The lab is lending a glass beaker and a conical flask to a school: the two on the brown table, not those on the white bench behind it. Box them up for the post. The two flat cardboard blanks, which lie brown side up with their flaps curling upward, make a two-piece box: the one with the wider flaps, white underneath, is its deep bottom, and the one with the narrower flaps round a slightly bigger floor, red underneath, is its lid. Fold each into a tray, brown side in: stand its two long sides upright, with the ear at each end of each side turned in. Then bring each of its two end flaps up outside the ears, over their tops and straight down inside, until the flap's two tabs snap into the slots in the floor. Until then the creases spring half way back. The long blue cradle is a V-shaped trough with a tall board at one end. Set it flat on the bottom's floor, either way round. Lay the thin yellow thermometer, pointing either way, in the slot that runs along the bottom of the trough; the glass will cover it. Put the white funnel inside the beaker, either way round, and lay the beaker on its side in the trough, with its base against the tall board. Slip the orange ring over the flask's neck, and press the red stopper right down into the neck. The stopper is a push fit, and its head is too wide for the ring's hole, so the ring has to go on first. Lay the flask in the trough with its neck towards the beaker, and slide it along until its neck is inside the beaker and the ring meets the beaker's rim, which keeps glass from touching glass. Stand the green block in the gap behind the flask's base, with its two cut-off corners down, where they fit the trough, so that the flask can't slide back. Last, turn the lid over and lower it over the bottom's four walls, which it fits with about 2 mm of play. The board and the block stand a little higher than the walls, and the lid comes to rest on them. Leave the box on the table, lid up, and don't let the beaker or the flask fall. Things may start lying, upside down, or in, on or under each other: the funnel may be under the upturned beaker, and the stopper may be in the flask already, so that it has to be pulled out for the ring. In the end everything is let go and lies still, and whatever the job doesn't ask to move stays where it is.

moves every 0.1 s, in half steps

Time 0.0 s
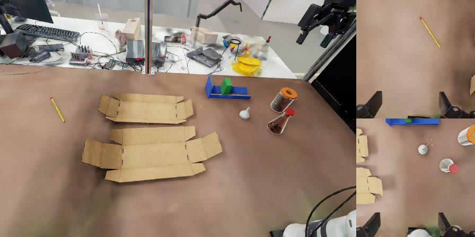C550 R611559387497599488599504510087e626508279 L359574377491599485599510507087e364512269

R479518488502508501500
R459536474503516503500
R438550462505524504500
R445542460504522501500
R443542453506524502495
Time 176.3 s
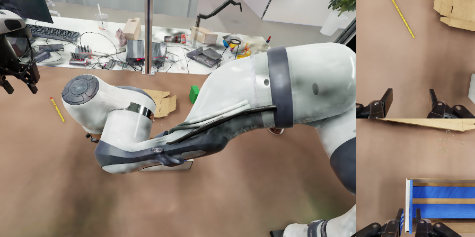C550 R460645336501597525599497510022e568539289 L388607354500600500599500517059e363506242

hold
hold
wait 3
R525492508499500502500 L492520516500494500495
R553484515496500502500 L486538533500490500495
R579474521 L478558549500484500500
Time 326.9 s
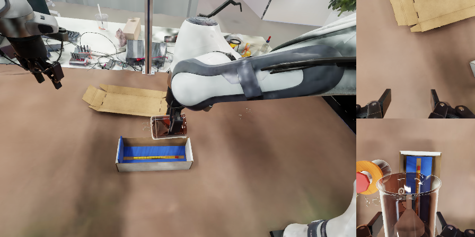C550 R504626347489599497513498401081e596514277 L399612371500600499595500468064e371509259

R429538501504508511490
R425546503504508511490
R419552501503510513490
R428546505502508510490
R433544509504508508490
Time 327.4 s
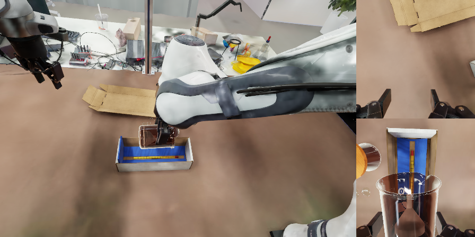C550 R494634340485599496512498401081e590517276 L399612371500600499595500468064e371509259

R436536517504506508490
R439530520504506508490
R442526522504506508490
R448524525502506507490
R451520527502506507490
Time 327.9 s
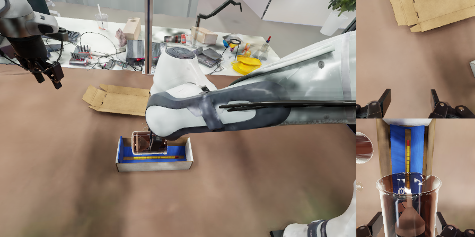C550 R489639337483598496512498401081e585520276 L399612371500600499595500468064e371509259

R455518530503506505490
R456516531503506505490
R457516530502506507490
R457516530502506507490
R462514531502506507490
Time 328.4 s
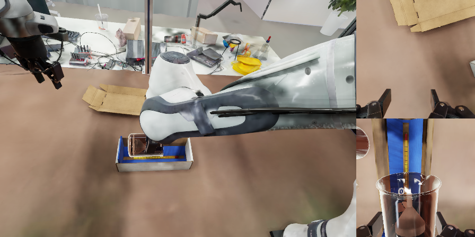C550 R486641336482598496512498401081e583521275 L399612371500600499595500468064e371509259

R468512533503506505490
R471508535503506505490
R472506537503506505490
R472504537503506505490
R473504535503506505490
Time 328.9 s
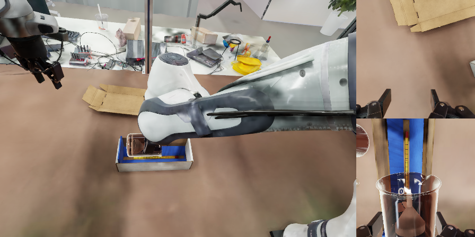C550 R484642337481598497511499401081e581522276 L399612371500600499595500468064e371509259

R477506531503504505490
R484506523
R491504511
R496500502
R498496496
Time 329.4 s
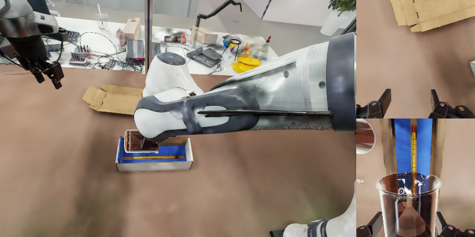C550 R482643341480598498510500400081e579524277 L399612371500600499595500468064e371509259

R501494496
R503496497
R505496497
R505496497
R505496497
R505496497
R505496497
R505496497
R505496497
R505498497
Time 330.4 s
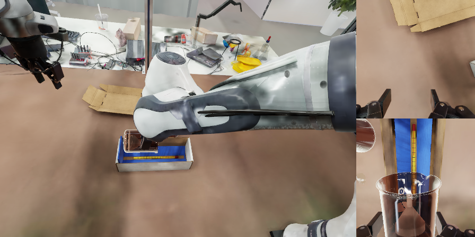C550 R481642341479598498510500400081e579524277 L399612371500600499595500468064e371509259

R505500497
R505502497
R505502497
hold
hold
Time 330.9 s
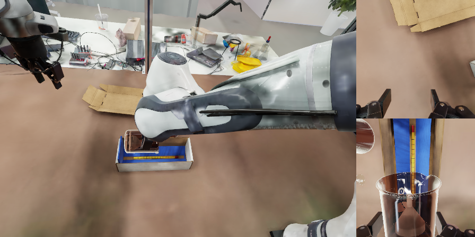C550 R482642340479598498510500400081e579524277 L399612371500600499595500468064e371509259

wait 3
R494528501
R491556498
R486578499500502497490
R483592502
R482584509
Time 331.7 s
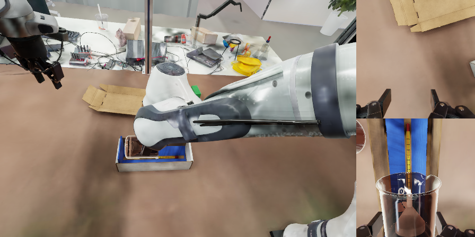C550 R482650338480598497510499400081e577526277 L399612371500600499595500468064e371509259

R476572514
R469558516
R468540517
R463532516
R462528515
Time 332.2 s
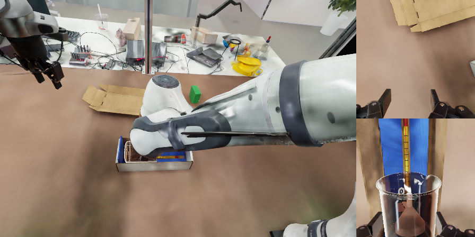C550 R481658338481598498509499400081e572530278 L399612371500600499595500468064e371509259

R462526515
R467522514
R474520515
R479524516
R482528516
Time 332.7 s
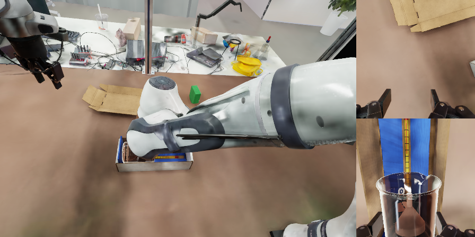C550 R479659338481598498510499400081e571532278 L399612371500600499595500468064e371509259

R483532514
R483534514
R481530513
R481524513
R481518513
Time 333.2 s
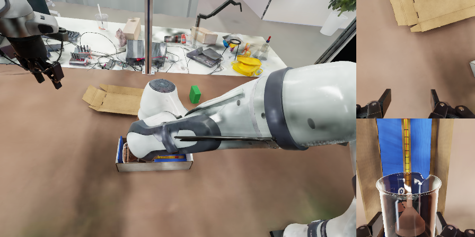C550 R479662338481598498509500400081e570533278 L399612371500600499595500468064e371509259

R481518513
R483516512
R483516512
R484516510
R488512508
R492508504
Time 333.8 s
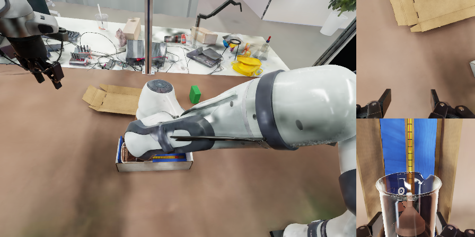C550 R477663340480598498509500400081e568535279 L399612371500600499595500468064e371509259

R497504500
hold
hold
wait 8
R501502498500500500514
R501502498500500500507
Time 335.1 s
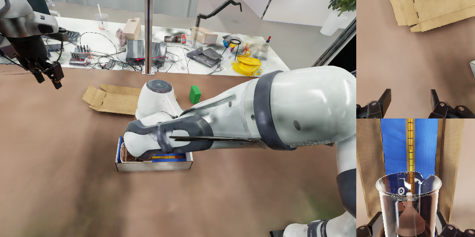C550 R476663340480598498509500400082e568535279 L399612371500600499595500468064e371509259

R501502498500500500507
hold
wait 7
R508470499
R513440500
R520412501
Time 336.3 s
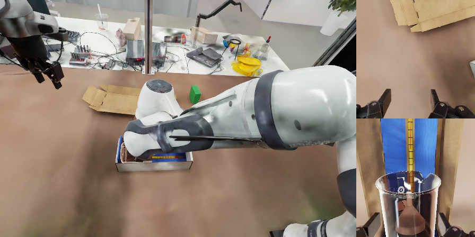C550 R476662340480598498509500400087e568535279 L399612371500600499595500468064e371509259

R528388500
R531406497
R533436491
R531468487499502494500
R531488487499504494500
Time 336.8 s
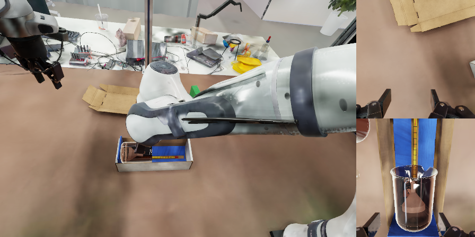C550 R476650341478597497511500401087e574529279 L399612371500600499595500468064e371509259

R527494489501504493500
R525492492501504493500
R519488493
R512486495
R508490496
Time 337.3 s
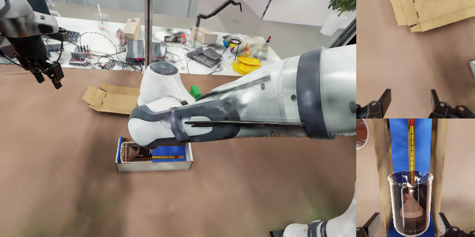C550 R479649340481598498509500400087e575528277 L399612371500600499595500468064e371509259

R506494499
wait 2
R496504502
R496504502
R496504502
R496504502
R496504502
R496504502
R496504502
R496504502
R496504502
R496504502
